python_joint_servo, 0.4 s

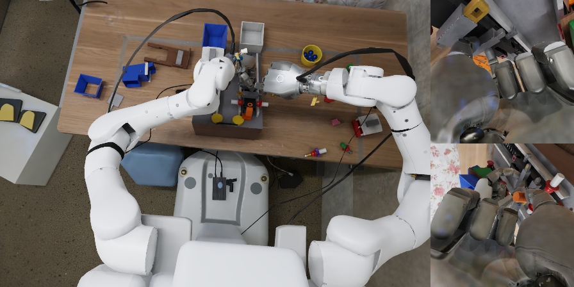R joints -23 -63 -22 -119 -30 50 39, 450 -94 267, 39 1 -92, -40 -90 -18, 9, tips -55 -152 232, -55 -170 234, -29 -143 139, -8 -144 134, 11 -149 126. L joints 6 33 63 -119 28 58 -53, 499 -52 169, -32 -21 -92, 94 5 -34, 12, tips -60 156 217, -60 178 219, -33 153 124, -12 156 120, 8 161 112. Camera 107 43 1037, 20 2 -98, 8 -100 0
right.servo_j([-0.409, -1.104, -0.387, -2.086, -0.530, 0.872, 0.684])
right.gripper.move(0.009)
right.move_thumb(-0.055, -0.152, 0.232)
right.move_index(-0.055, -0.170, 0.234)
right.move_middle(-0.029, -0.143, 0.139)
right.move_ring(-0.008, -0.144, 0.134)
right.move_little(0.011, -0.149, 0.126)
left.servo_j([0.108, 0.576, 1.104, -2.071, 0.485, 1.012, -0.932])
left.gripper.move(0.012)
left.move_thumb(-0.060, 0.156, 0.217)
left.move_index(-0.060, 0.178, 0.219)
left.move_middle(-0.033, 0.153, 0.124)
left.move_ring(-0.012, 0.156, 0.120)
left.move_little(0.008, 0.161, 0.112)

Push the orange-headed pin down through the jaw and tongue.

right.servo_j([-0.208, -0.959, -0.560, -2.055, -0.588, 1.029, 0.773])
right.gripper.move(0.000)
left.servo_j([0.108, 0.573, 1.105, -2.068, 0.481, 1.007, -0.934])
left.gripper.move(0.000)
left.move_thumb(-0.059, 0.156, 0.217)
left.move_index(-0.060, 0.177, 0.219)
